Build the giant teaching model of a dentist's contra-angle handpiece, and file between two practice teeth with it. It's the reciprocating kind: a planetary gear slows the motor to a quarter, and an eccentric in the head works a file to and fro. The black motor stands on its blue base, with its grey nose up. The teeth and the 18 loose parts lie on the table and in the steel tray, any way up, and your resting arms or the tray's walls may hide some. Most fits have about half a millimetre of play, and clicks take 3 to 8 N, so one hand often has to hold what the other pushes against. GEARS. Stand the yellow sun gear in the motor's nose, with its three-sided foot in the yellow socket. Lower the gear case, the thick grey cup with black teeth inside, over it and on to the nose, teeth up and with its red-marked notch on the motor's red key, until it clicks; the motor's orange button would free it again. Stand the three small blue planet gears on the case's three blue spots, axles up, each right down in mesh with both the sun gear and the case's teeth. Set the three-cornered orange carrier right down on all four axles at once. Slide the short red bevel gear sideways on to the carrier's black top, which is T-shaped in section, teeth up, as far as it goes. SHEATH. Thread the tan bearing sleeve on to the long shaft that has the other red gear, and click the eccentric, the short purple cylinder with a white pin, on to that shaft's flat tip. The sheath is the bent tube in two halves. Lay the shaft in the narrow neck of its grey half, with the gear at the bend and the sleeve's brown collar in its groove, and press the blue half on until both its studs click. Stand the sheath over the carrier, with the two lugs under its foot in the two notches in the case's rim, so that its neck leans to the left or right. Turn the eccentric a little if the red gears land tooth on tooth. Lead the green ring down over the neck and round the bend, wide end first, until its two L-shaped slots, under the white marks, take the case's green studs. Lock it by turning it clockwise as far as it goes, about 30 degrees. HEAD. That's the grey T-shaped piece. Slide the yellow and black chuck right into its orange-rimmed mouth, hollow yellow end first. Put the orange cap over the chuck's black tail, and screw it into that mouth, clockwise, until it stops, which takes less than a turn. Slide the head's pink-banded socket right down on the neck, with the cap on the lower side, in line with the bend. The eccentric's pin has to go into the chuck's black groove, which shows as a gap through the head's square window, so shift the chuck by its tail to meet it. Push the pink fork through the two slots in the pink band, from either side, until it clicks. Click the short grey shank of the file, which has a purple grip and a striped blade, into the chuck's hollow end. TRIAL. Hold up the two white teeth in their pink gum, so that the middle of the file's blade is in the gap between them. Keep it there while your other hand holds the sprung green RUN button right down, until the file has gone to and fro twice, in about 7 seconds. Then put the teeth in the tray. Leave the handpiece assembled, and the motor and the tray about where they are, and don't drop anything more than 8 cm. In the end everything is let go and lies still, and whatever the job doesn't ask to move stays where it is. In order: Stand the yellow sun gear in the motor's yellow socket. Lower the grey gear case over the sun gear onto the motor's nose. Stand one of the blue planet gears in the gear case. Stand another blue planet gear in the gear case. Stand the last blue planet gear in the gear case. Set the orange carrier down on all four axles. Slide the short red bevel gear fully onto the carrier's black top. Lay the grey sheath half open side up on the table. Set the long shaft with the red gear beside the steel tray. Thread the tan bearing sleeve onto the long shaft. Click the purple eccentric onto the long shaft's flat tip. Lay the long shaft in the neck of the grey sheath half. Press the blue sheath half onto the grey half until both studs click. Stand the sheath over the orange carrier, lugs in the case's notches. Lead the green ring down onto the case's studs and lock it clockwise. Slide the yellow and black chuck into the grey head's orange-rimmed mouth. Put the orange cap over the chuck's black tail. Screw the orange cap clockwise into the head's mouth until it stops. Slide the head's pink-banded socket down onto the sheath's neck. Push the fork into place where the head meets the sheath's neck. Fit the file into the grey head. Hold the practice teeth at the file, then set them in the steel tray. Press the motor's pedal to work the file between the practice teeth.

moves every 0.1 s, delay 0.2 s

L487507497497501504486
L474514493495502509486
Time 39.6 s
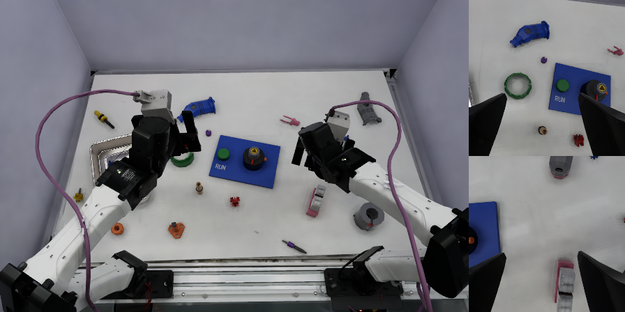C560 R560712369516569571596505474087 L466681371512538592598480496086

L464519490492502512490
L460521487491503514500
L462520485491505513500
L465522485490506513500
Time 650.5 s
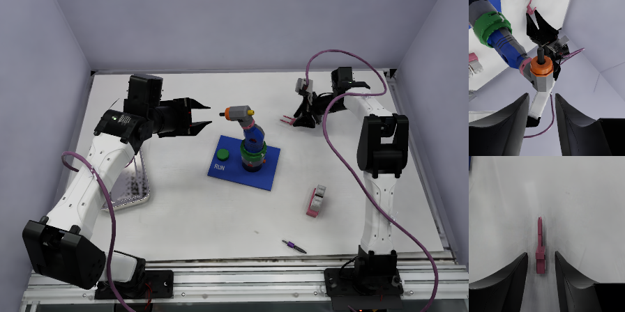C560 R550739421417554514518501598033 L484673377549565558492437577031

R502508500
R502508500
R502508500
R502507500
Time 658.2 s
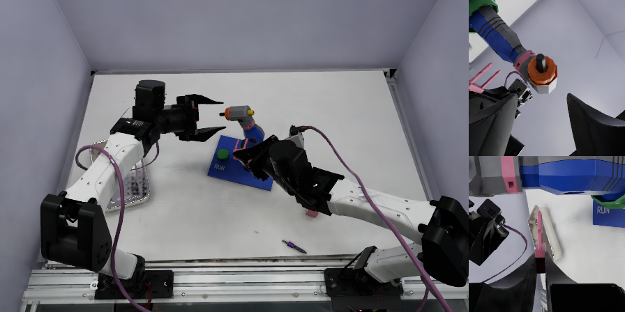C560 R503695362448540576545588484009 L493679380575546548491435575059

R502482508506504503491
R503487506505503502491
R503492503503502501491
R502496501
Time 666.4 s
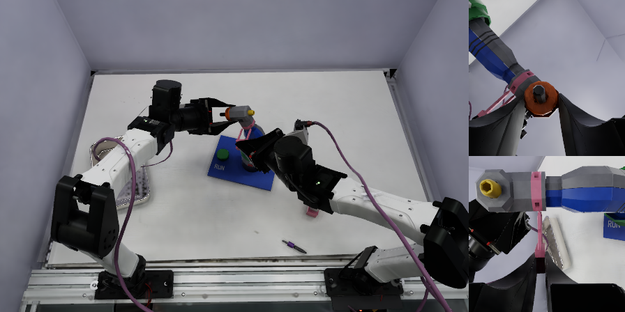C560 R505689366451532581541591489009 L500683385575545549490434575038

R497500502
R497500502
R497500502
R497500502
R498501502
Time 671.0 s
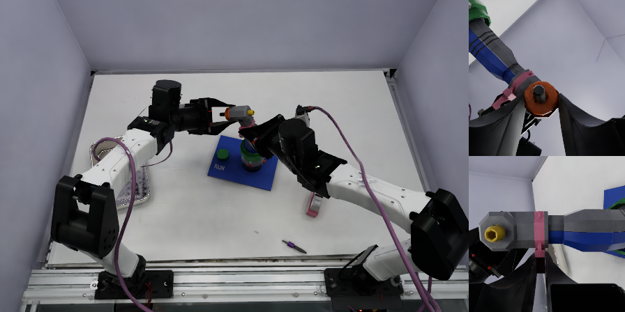C560 R507689376450533580543590489010 L500683386575545549490434575038

R498497498
R499495497
R499495497
R499495498
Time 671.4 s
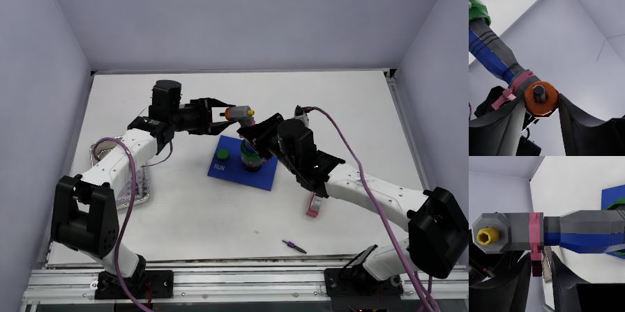C560 R507690376450534580544589489023 L500683385575545549490435575038

R500495498
R501495499
R498496491
R496496484
R496496484
R496500481
R499507483
R498508482
R498508481
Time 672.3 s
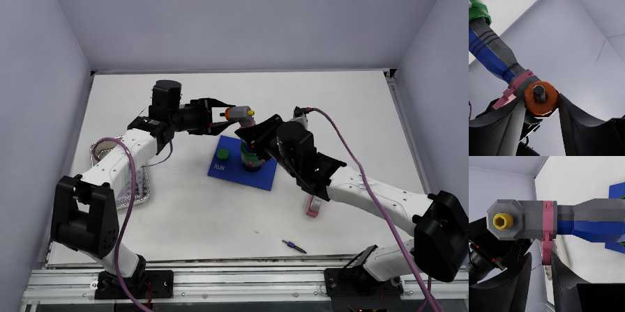C560 R505687373449532580543590491024 L500683385575545548491435575038

R499508483497502500500
R499508484497502501500
R501510485497502500500
R503515487496503499500
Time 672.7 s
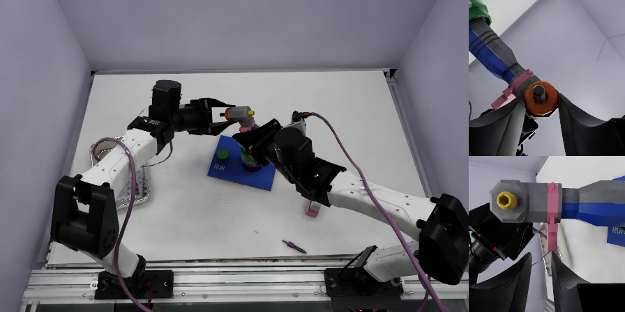C560 R503686369448531580542590493024 L500683385575545548491435575038

R504516490496503498500
R504515493496503498500
R505516495496502498500
R505516495496502498500
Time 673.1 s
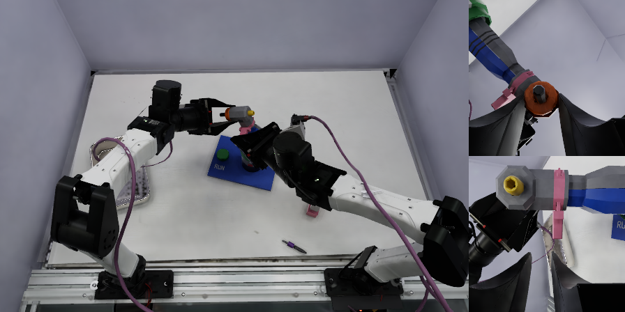C560 R502685366448530580541591493024 L500683385575545548491435575038

R505516494496502498500
R505516495496502498500
R504514495497502498500
R502509497498501498500
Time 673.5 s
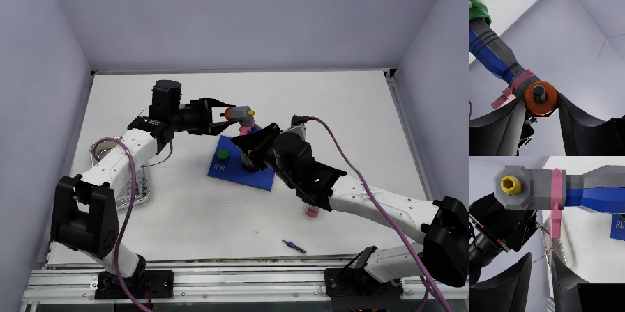C560 R503686366448531580541591492024 L500683385575545548491435575038

R501505498
hold
hold
hold
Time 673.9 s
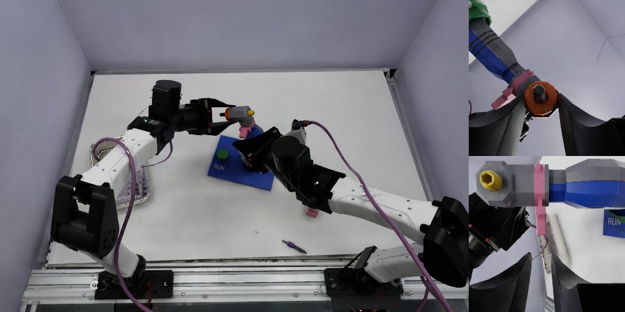C560 R504689365450533580543590489024 L500683385575545548490435575038

hold
R505507491501496493540
R511514483502491486540
R516521476503487480540
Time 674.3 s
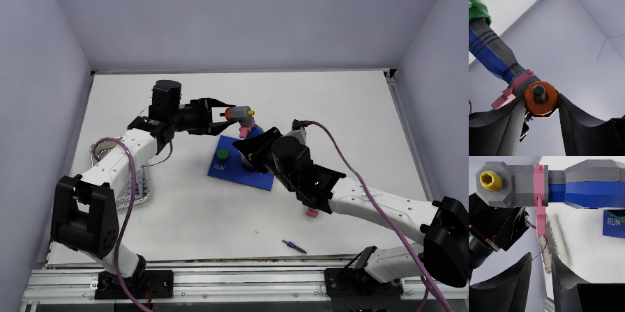C560 R504689365450533580543590489030 L500683385575545548490435575038

R517523473504484476524
R516526471504482475519
R516529470504480474508
R516530469504479474500
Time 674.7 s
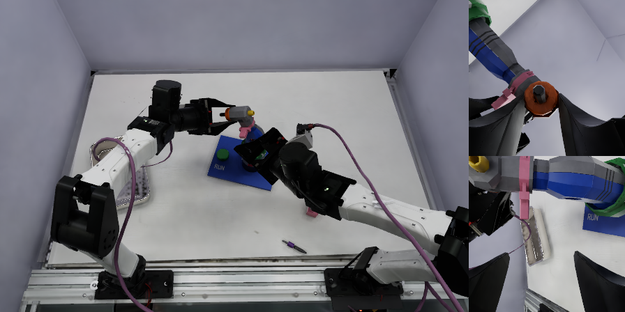C560 R509693359449538577556583496081 L500683385575545548490435575038

R516530469504478474500
R515529468505477474500
R515529468505476475500
R516530468504475476500
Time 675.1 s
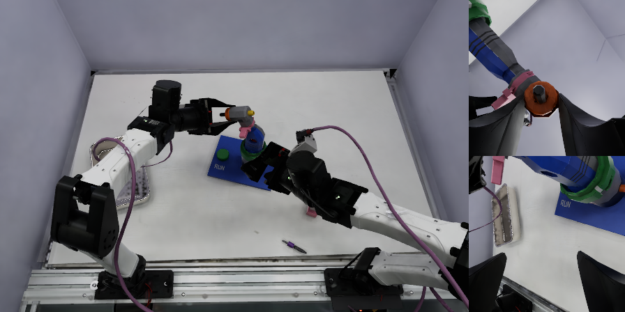C560 R516700351447547571572569509085 L500683385575545548490435575038

R517529469504475476500
R517529469504475477500
R517528468504474478500
R517529468504474479500
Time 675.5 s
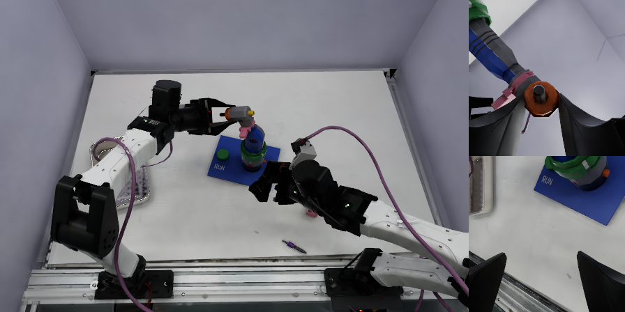C560 R521707343444555562581552527085 L500683385575545548490435575038

R517528468504473479500
R517528469504473480500
R517527469504472481500
R518527469504472482500
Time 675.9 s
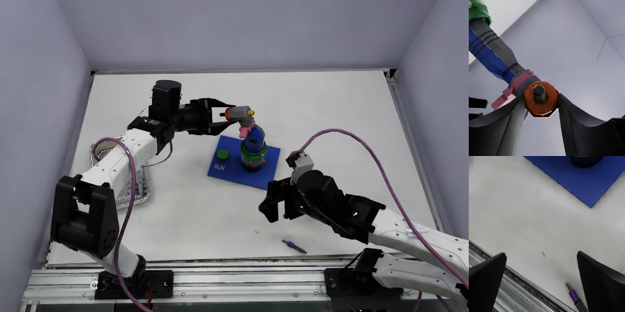C560 R528713335443562554581534547085 L500683385575545548490435575038

R518526469504471483500
R512519476503478487500
R510518478502479488500
R509516480502480490500
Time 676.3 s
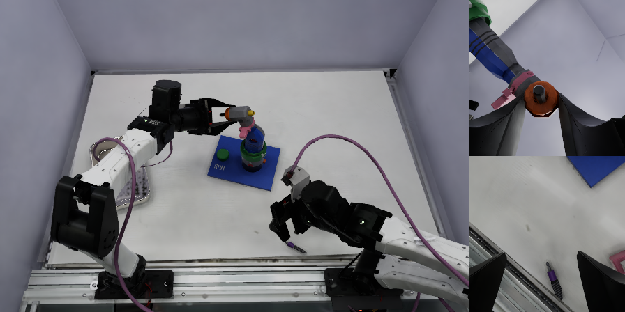C560 R534720327442569544573520566085 L500683385575545548490435575038

R508515483501483491500
R508513484500484492500
R505511485500486493500
R505511486500487494500
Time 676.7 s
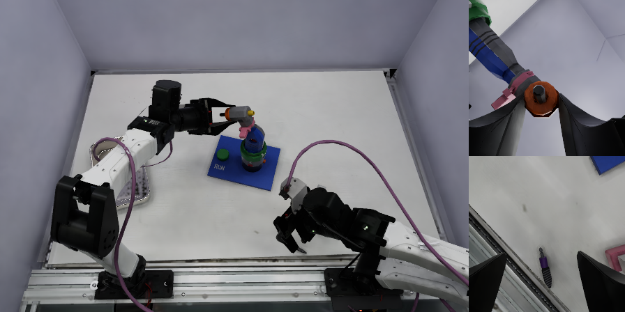C560 R537723323442572538564511576085 L500683385575545548490435575038

R505511486500488495500
R504510488500488495500
R503509489499489496500
R503509489499489495500
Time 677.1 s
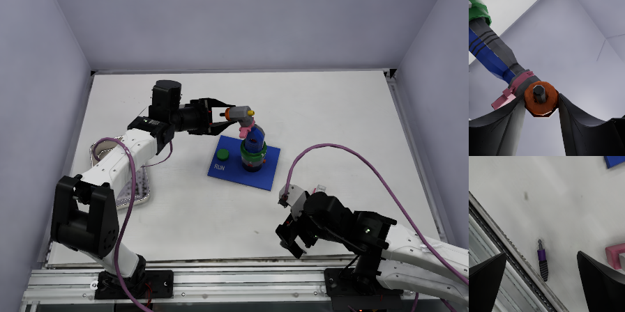C560 R539726320442574534557507582085 L500683385575545548490435575038

R504509488499489496500
R502507490499491497500
R501506492498493498500
R500504494498495498500
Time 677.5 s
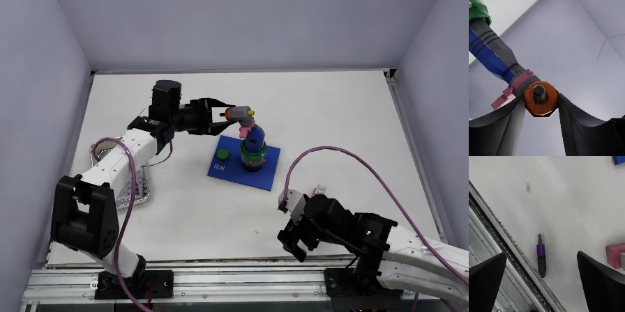C560 R540727318443576531552504585085 L500683385575545548490435575038

R499504494498495498500
R499504495498496498500
R499504495498496498500
R499503496498497499500
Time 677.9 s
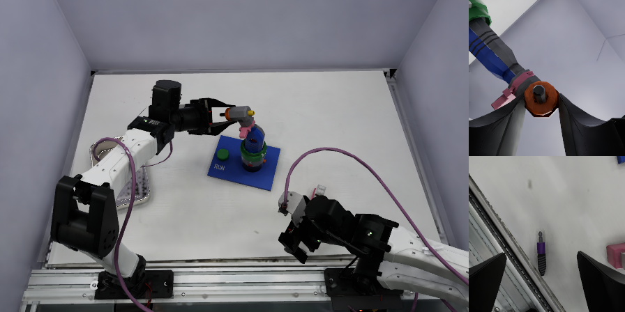C560 R540727318442576530550504587085 L500683385575545548490435575038

R499502497498497499500
R499501498
hold
hold
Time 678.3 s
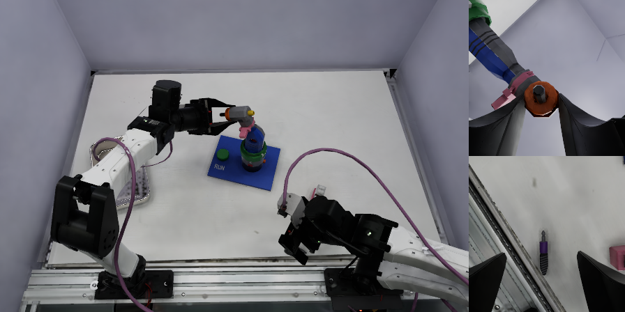C560 R540728316442577527547504588085 L500683385575545548490435575038

R500498502
R500497502
R500498502
R499497502
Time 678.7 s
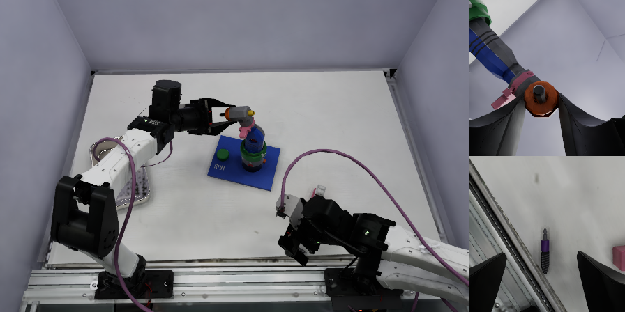C560 R540729316443578525546505589085 L500683385575545548490435575038

R499497502
R499497502
R499508502502501500460
R498517502502501499460
R499521502502501499461
R499524503502501499487
R498521504502501500492
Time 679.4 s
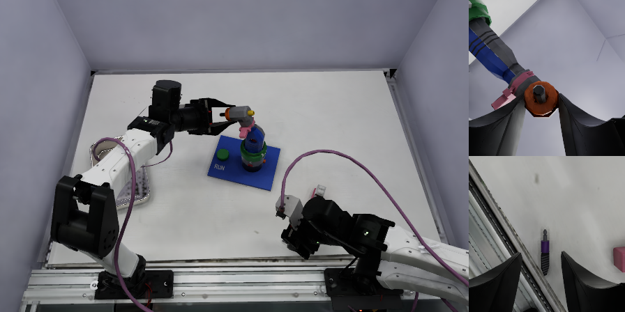C560 R540730316443578525546505589045 L500683385575545548490435575038

R497518505503501501500
R497516505503501501500
R498514504503501501500
R498512504503501501500
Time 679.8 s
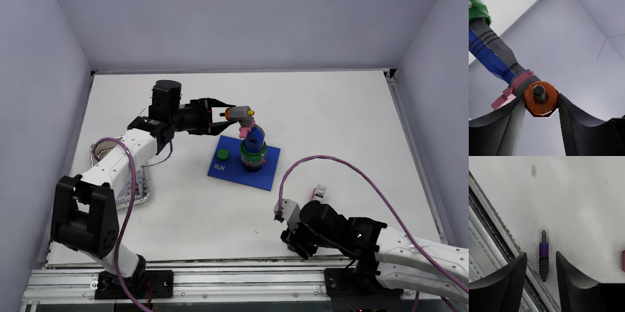C560 R541737316444579525546505589035 L500683385575545548490435575038

R498510504503501501500
R499511504503501501500
R500512503
R501510503
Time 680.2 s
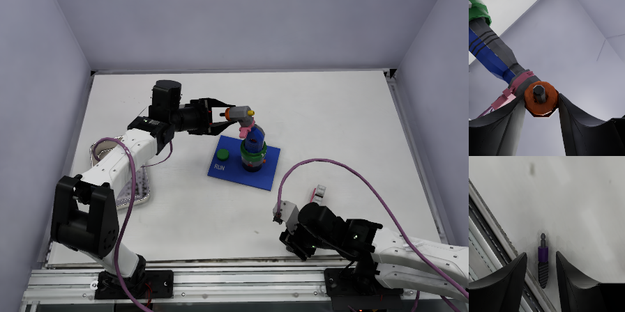C560 R540739316444579525546505589035 L500683385575545548490435575038

R500507503
R500505503
R501505503
R502505502
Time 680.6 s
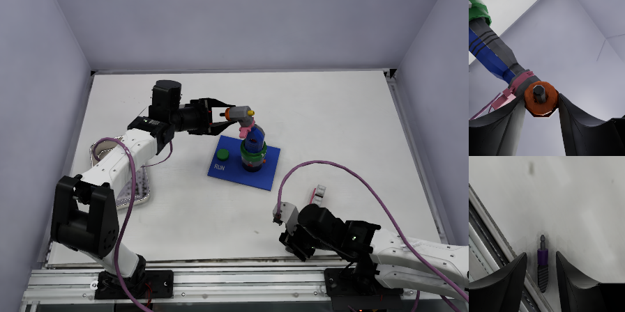C560 R540741316443578525546505589035 L500683385575545548490435575038

R502506502
R502505502
R500502501
R499500501
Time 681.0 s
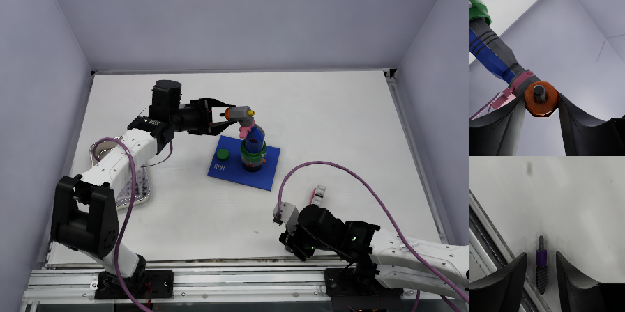C560 R540742316444578527547504588035 L500683385575545548490435575038

hold
hold
hold
hold
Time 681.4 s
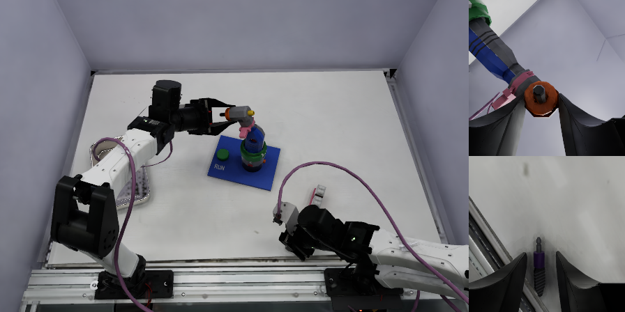C560 R540742317444578528547503588035 L500683385575545548490435575038

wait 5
R501501499499500500465
R501501499499500500465
R501501499499500500479
R501500500499500500489
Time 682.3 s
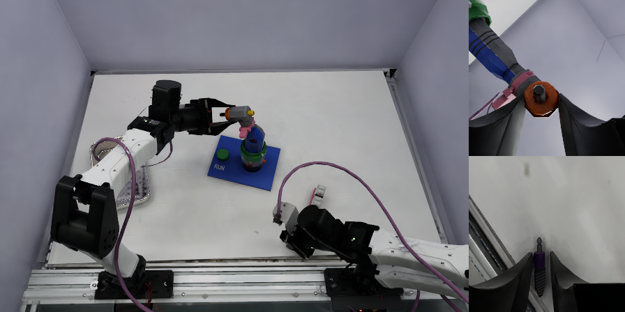C560 R540742317444578528547503588017 L500683385575545548490435575038

R501501500500500499489
R501500500500501499489
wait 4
R500490499
R500479499
R498463512504499497490
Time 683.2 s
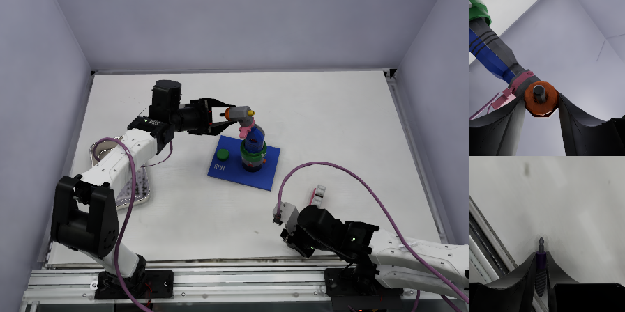C560 R540742317444578528547502588012 L500683385575545548490435575038

R492447527509498496490
R488439542515497492490
R490441551518495487490
R494446553519493483490
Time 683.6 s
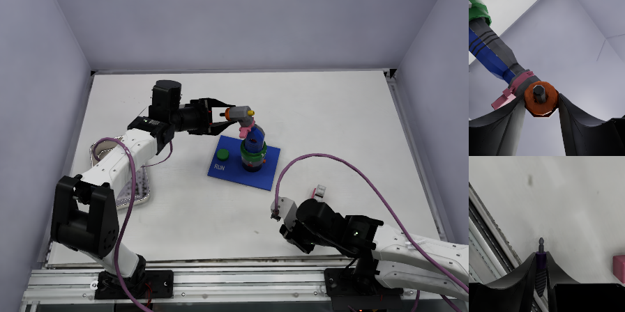C560 R538732320445578529545499589012 L500683385575545548490435575038

R496447554519492481490
R497443554520491481490
R496440555520491481490
R497442554519490480490
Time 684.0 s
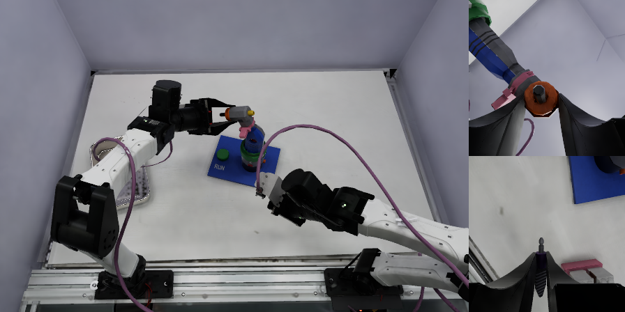C560 R533716335454580539538478590012 L500683385575545548490435575038

R499443554518490478490
R499443553517490477490
R499443553516490476490
R501446549514491477490
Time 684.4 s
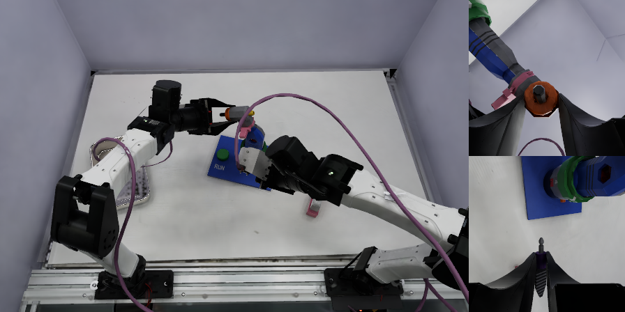C560 R527698351462579549525458587012 L500683385575545548490435575038

R504450545513492478490
R507458537510493479490
R508463532509494481490
R509469526507495483490
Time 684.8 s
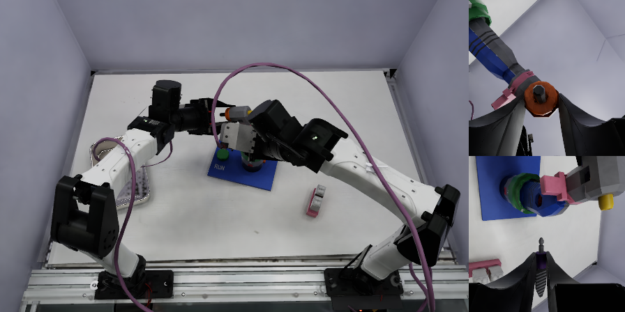C560 R523682366471577557508443582012 L500683385575545548490435575038

R509473523506496486490
R506479518505497488490
R503483515504498491490
R504488510503499493490
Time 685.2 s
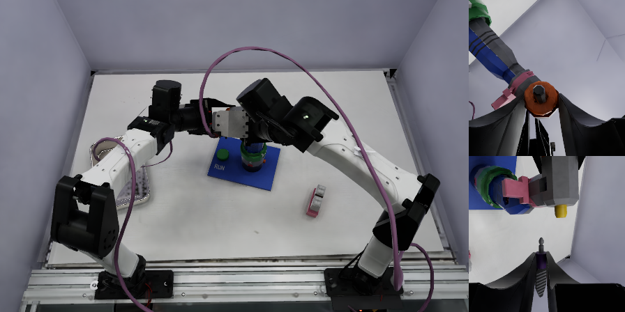C560 R521674374478577560495437578012 L500683385575545548490435575038

R503493508502500496490
R502495507502501498490
R500495507
R497495508
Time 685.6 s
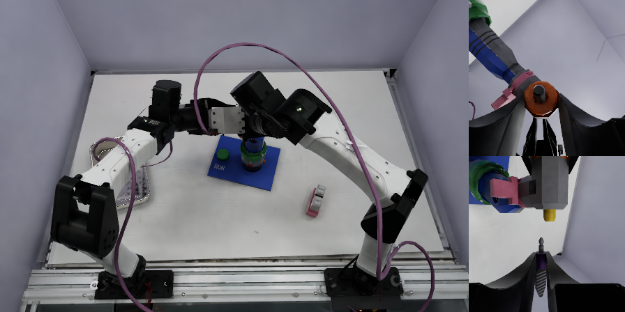C560 R520673376481577561489437577012 L500683385575545548490435575038

R496495508503501500490
R495494507503501501490
R497493506503501501490
R498491505503501501490
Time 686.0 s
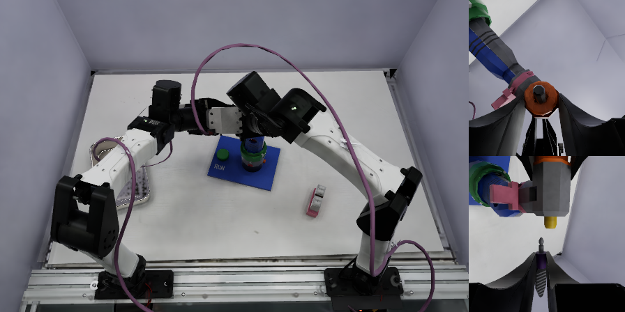C560 R519674377483578560488438577012 L500683385575545548490435575038

R499489504504501502490
R499489503504501502490
R500490503503501501490
R500490503503501501490
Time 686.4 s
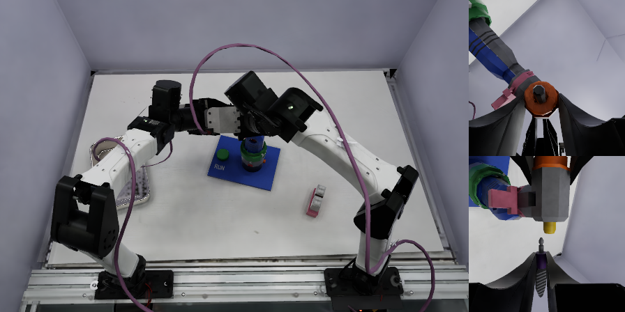C560 R518675378483578560488438577012 L500683385575545548490435575038

R500490502503500501490
R500494501
hold
hold
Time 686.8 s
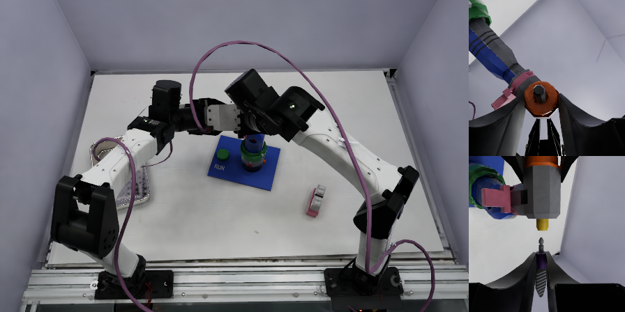C560 R518673379483577562489436576012 L500683385575545548490435575038

hold
hold
R498499501499501500490
R496500501498501499490
R495502501
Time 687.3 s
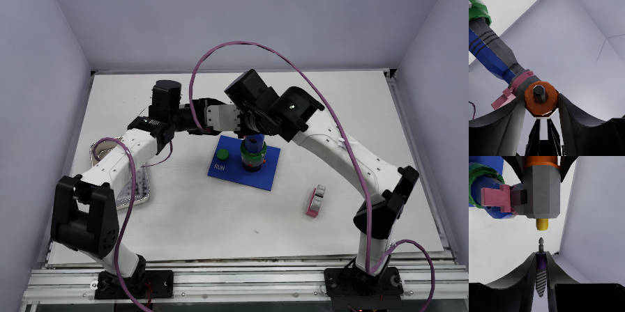C560 R518672379483576562489436576012 L500683385575545548490435575038

R496508500497501498490
R499511498496501497490
R500508499497501498490
R500505499
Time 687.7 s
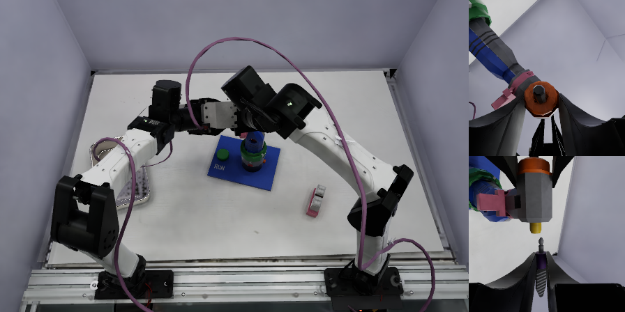C560 R516671380482576562489435576012 L500683385575545548490435575038

R501505498
R501505498
R501506499
R500506499
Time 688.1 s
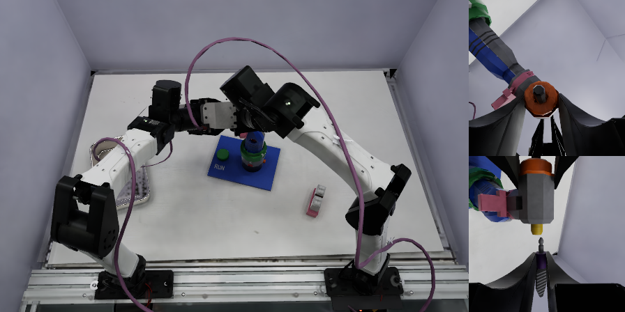C560 R516671380483577562488436576012 L500683385575545548490435575038

R500505499
R500504499
hold
hold
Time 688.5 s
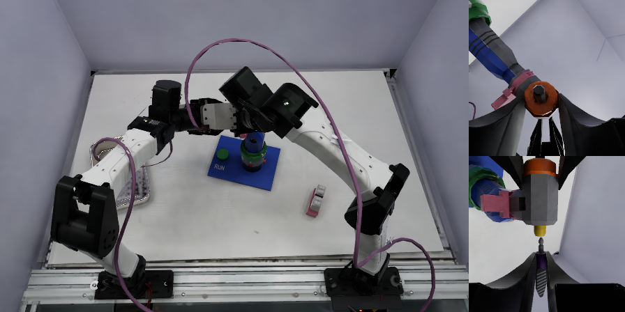C560 R516673379484578561488437577012 L500683385575545548490435575038

hold
R500501501
R500501501499501500490
R498502501
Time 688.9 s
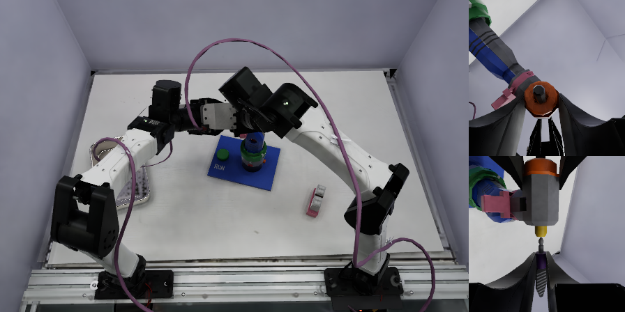C560 R516673379484578561489437577012 L500683385575545548490435575038

R496502501
R496501501
R495500501
R496500500
R497501500
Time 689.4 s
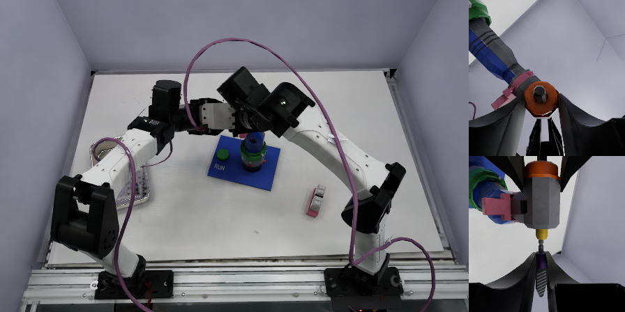C560 R516674380485578560489438578012 L500683385575545548490435575038

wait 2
R500500501
R502500501
R500499501
R498499500
R497500500
R497501499
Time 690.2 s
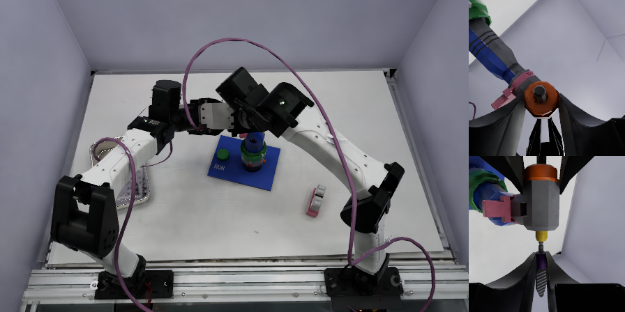C560 R515674380485578561489438578012 L500683385575545548490435575038

R499501500
R501502501
R502502502
R502502502
R502502503
R502501503
R501500502
R499500502
R499499501
R499499501
R499500500
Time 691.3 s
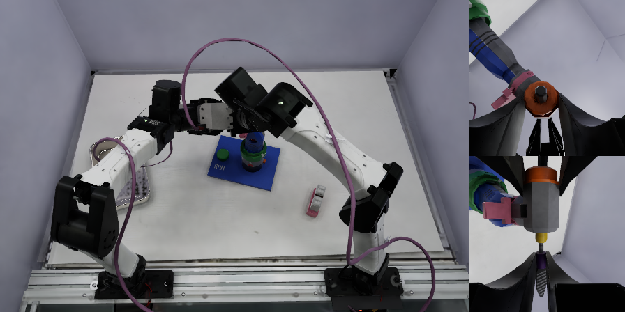C560 R515674380485578561489438578012 L500683385575545548490435575038

R499501500
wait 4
R498502501
R496503501
R494503502
R492504503
R492504503
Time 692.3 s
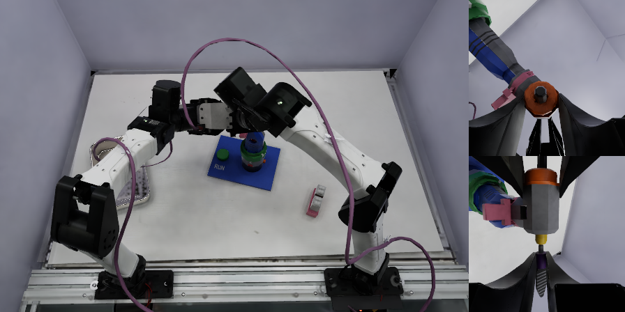C560 R514674380485578561489438578012 L500683385575545548490435575038

R493503502500500501490
R494503502
R494503501
R494503502
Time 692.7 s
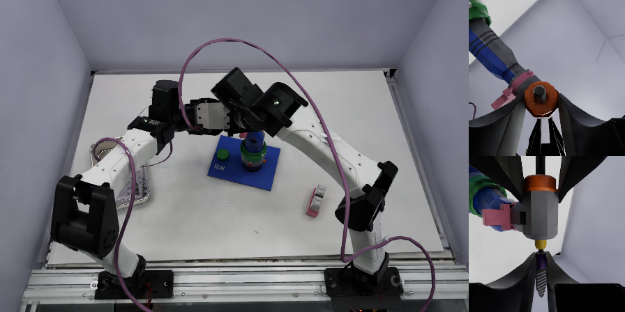C560 R513674380485578561489438577012 L500683385575545548490435575038

R494503501
R494503502
R494503502
R495503501
R497502501
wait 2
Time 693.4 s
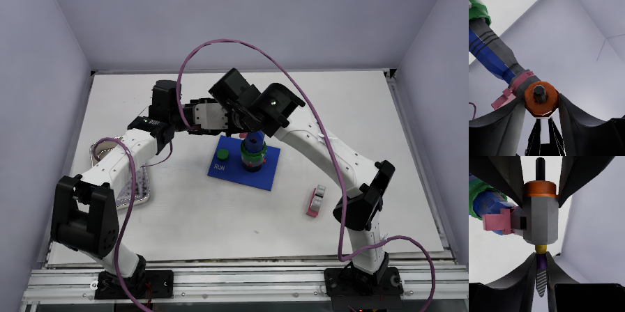C560 R512675381485578561489437577012 L500683385575545548490435575038

R499501501500500501516
R500501501500500501516
R500501501500500501515
R502501501
R510496499
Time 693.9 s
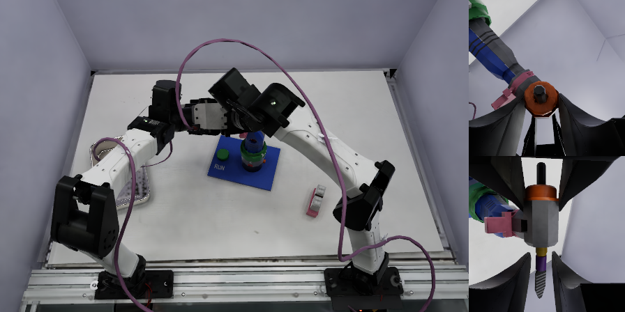C560 R511675381484578560490438578026 L500683385575545548490435575038

R517492498
R525487496
R530479493
R532476491
